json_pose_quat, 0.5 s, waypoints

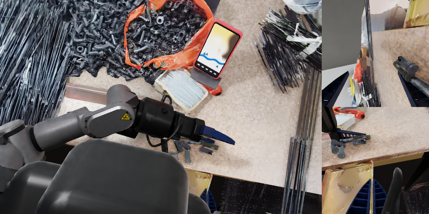R 74 -201 -16, 84 7 -54, -6 -97 -22, 4. L 220 -201 61, -8 -94 -34, 1 34 -94, 102. Camera 122 -65 1032, 15 3 -99, 20 -98 0
{"right": {"position": [0.074, -0.201, -0.016], "rotation": [0.082, -0.873, 0.079, -0.474], "gripper": 0.004}, "left": {"position": [0.220, -0.201, 0.061], "rotation": [0.029, -0.029, -0.819, 0.573], "gripper": 0.102}}

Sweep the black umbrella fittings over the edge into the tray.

{"right": {"rotation": [0.084, -0.871, 0.075, -0.479], "gripper": 0.000}, "left": {"position": [0.200, -0.200, 0.060], "rotation": [0.038, -0.022, -0.819, 0.572]}}
